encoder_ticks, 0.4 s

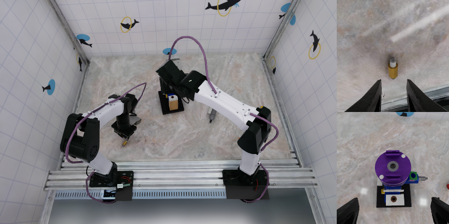R joints 52 105 107 -53 27 32, 357 10 267, 71 14 -70, 17 -99 -2, 75. L joints -19 92 54 -67 -3 14, 193 255 50, -21 14 -97, -53 -85 0, 26. Camera -174 2 945, 49 4 -87, 0 -100 -4
2638,3246,3265,1441,2354,2410,75,1837,3094,2665,1288,2008,2204,26

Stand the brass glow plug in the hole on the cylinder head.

2638,3246,3265,1441,2354,2410,74,1845,3110,2620,1349,2008,2207,27
